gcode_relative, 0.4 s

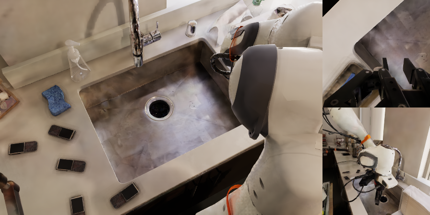R 367 -288 87, -3 8 -100, 64 77 4, 29. Camera -4 206 961, 45 -21 -87, -42 -91 0

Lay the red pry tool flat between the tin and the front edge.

G91 G1 X19.4 Y-79.9 Z-17.8 A-8.2 B-6.5 C-22.9 S29.7
